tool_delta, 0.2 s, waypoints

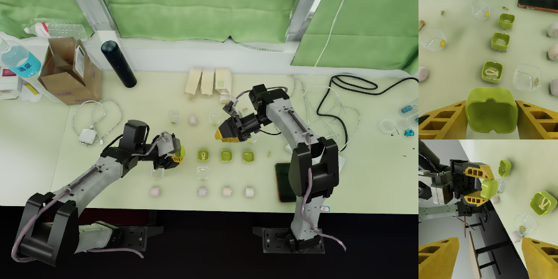R 34 743 259, -87 38 -32, 35 92 16, 63. L -119 799 223, 79 60 16, 23 -5 -97, 43. Camera 903, -1 95 32, 100 1 0

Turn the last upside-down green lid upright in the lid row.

R491526472475490463498 L501486504503478516486
